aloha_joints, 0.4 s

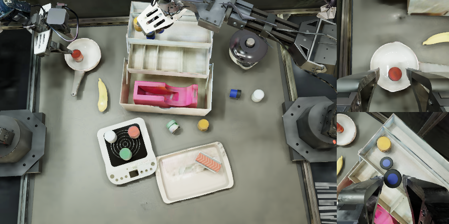R joints -26 22 -26 -13 73 33, 270 4 229, 32 22 -92, 57 -82 0, 29. L joints 75 -1 36 -40 55 107, 293 285 95, -3 -53 -85, -100 8 -2, 44. Camera -185 -2 943, 27 -1 -96, -4 -100 0
[1.314, -0.014, 0.620, -0.691, 0.965, 1.870, 0.67, -0.448, 0.392, -0.447, -0.233, 1.282, 0.575, 0.44]

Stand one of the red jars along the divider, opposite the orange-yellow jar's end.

[1.326, 0.040, 0.664, -0.744, 0.914, 1.926, 0.69, -0.432, 0.614, -0.775, -0.217, 1.340, 0.521, 0.29]
